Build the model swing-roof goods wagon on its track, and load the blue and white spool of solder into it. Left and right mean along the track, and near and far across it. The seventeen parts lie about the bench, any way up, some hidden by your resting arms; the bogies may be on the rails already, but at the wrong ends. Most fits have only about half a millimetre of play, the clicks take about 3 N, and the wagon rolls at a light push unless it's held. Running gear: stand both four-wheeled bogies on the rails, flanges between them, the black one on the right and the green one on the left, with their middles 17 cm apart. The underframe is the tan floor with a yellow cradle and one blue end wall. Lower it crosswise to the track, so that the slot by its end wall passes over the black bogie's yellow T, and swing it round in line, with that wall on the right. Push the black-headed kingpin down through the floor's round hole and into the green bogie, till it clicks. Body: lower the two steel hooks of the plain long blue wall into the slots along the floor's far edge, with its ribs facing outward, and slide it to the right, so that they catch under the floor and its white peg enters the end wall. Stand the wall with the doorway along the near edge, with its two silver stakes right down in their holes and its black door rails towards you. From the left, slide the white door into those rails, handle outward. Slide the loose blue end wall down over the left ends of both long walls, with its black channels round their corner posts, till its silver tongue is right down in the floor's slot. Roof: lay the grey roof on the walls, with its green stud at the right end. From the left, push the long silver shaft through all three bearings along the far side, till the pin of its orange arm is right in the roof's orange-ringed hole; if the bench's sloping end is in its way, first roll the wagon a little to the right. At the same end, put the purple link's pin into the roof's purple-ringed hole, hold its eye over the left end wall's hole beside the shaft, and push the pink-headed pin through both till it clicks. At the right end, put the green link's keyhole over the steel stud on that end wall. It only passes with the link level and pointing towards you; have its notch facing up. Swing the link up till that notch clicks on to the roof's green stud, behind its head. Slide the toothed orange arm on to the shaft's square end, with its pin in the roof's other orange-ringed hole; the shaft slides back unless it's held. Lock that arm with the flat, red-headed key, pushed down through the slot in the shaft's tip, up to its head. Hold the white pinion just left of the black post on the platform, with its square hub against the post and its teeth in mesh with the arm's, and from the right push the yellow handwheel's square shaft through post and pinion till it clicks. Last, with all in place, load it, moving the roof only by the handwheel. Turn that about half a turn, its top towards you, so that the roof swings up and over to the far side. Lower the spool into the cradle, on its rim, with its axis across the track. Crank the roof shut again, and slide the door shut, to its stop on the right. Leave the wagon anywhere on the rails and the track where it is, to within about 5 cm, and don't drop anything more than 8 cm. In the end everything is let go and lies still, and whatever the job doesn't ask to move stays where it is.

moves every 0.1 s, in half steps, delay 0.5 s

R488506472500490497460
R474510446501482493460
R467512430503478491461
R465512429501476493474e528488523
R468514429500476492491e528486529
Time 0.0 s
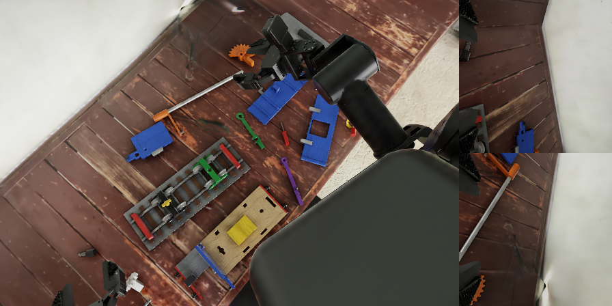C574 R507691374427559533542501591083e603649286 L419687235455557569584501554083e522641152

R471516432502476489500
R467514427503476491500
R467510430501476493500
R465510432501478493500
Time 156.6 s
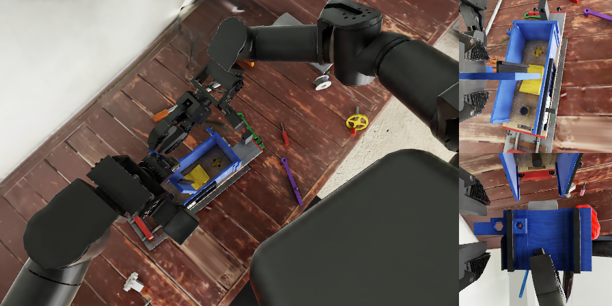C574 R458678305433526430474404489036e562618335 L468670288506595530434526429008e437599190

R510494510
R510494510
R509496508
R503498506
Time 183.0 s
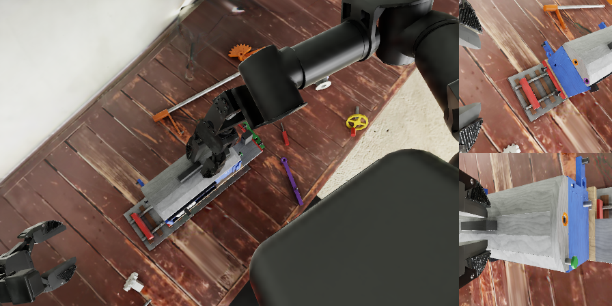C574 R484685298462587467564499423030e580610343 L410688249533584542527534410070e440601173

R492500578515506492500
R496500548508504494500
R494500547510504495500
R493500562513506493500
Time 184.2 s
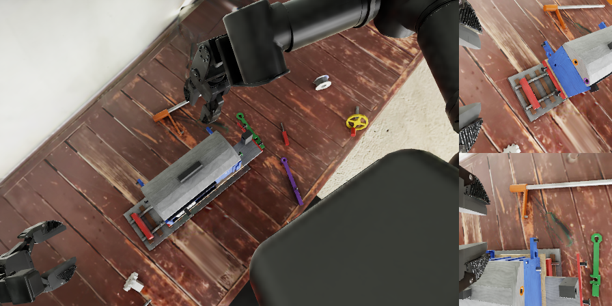C574 R482680334472596492558510419037e573598347 L410688249533584542527534410070e440601173

R498538561513506493500
R499548551508506494500e476502494
R497558541507504496500
R501552534507502496500
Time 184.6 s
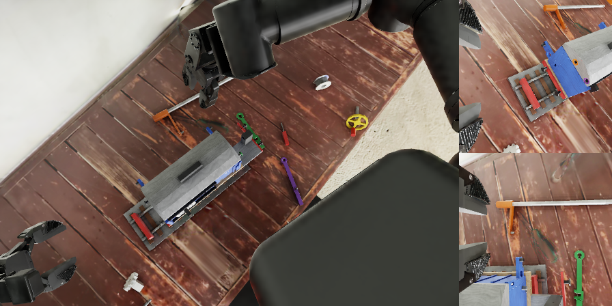C574 R480681345476597501556514418037e569596347 L410688249533584542527534410070e440601173

R502556527506502497500
R502566527506504497500
R506546517
R505542515503502497500
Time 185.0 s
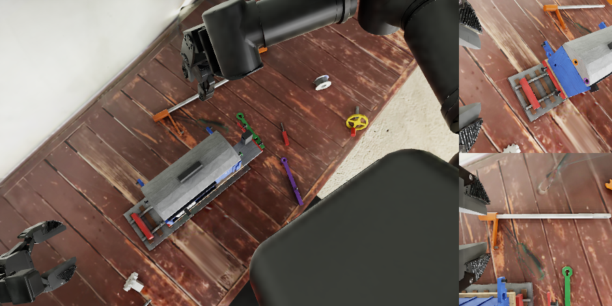C574 R479689354480598507554518418037e565597346 L410688249533584542527534410070e440601173

R499548521504502496500
R505558521504502496500
R505554521
R505548521503502497500
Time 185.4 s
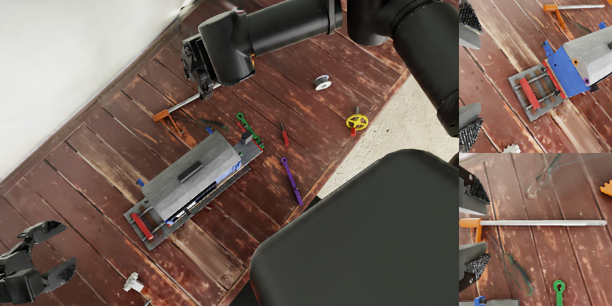C574 R479701360482598512553520417037e561602343 L410688249533584542527534410070e440601173

R503542517504502496500
R503538514
R506534514
R506524511501502499500
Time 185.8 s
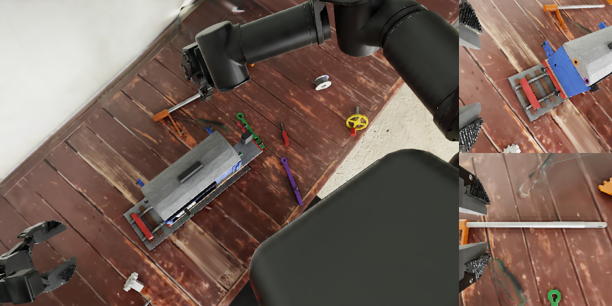C574 R478710364483598514553521418037e557606340 L410688249533584542527534410070e440601173

R503518508
R500518506503500500500
R504518507
R504518504501502499500
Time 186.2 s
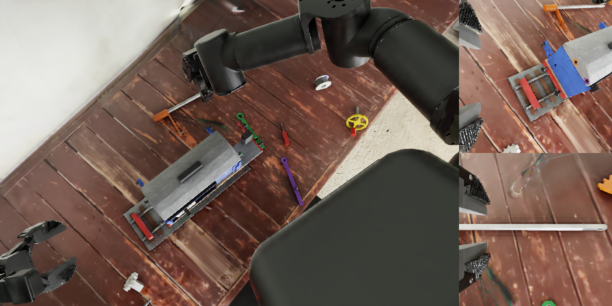C574 R478717367485598516552522418037e554609337 L410688249533584542527534410070e440601173

R503518506
R502518504
R503514506501500499500
R504508504e491496497
